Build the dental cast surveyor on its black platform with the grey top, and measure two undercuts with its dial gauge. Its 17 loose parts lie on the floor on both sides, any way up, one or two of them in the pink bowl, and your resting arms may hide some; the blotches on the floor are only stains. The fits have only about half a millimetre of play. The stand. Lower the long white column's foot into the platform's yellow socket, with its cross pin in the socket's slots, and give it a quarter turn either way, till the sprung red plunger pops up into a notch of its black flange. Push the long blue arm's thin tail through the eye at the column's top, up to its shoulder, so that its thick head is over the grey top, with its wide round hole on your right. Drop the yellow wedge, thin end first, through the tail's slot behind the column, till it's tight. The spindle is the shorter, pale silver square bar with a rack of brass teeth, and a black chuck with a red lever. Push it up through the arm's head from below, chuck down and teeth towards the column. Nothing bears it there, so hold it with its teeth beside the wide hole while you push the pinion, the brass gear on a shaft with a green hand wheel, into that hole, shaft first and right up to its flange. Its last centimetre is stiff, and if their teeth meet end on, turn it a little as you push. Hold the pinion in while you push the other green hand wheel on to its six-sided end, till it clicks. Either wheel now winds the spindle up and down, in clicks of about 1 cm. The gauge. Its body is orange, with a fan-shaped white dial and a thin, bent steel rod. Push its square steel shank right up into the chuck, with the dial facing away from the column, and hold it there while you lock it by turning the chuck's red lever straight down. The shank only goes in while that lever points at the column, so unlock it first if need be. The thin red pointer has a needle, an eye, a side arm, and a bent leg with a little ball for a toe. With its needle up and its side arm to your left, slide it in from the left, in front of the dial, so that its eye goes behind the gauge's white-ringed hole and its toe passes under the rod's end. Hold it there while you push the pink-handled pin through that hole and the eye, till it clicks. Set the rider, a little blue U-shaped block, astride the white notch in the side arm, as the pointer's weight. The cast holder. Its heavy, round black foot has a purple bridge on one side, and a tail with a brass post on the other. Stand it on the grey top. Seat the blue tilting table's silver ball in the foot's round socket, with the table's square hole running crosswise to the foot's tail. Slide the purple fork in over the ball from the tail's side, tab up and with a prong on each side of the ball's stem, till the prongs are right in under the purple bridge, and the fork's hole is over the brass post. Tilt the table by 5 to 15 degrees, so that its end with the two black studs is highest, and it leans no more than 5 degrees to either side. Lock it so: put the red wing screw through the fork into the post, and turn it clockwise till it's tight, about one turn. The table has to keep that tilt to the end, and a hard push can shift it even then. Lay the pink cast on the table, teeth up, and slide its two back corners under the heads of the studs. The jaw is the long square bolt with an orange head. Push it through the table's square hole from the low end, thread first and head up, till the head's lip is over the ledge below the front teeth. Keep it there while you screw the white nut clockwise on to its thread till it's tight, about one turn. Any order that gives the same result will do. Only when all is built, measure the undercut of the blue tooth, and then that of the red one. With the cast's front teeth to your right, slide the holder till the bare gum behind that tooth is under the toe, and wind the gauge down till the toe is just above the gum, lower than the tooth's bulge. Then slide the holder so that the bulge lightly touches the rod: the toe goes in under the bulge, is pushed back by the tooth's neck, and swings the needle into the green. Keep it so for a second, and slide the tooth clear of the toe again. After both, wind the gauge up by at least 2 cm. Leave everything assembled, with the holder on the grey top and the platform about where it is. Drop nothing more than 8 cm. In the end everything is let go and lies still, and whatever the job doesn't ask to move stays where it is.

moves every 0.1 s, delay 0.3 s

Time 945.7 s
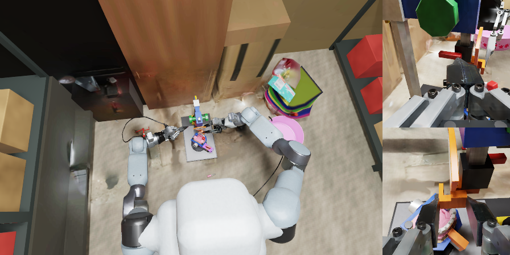C570 R509824363415552490486497599028e604739300 L490810364589516542543502410000e436768251

L506502506499501500500
L505502505e509499512
L505502505500502500500e509499512
L504500506
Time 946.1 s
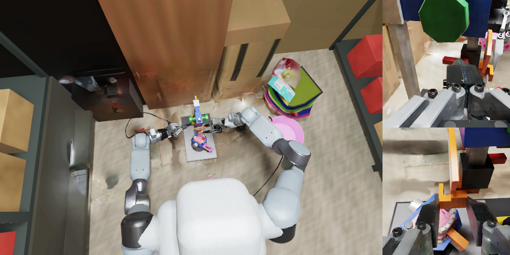C570 R509824363415552490486497599028e604739300 L494811368590516540540502408000e438767257

L502501506
L501501503
hold
hold
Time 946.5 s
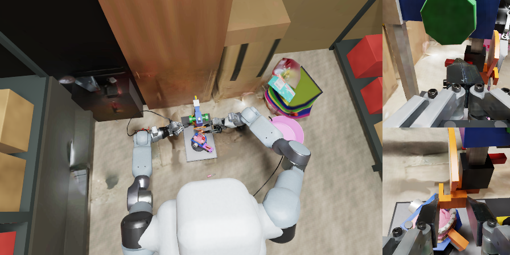C570 R509824363415552490486497599028e604739300 L496811370591516538539501408000e440767261

hold
L507501504
L513502507
L515502508
L511504507
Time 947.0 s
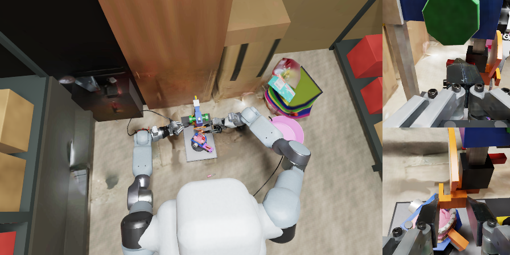C570 R509824363415552490486497599028e604739300 L496812370591516538539501408000e440766262

L505508506
L502510505
L500511503
L500512500e507498507
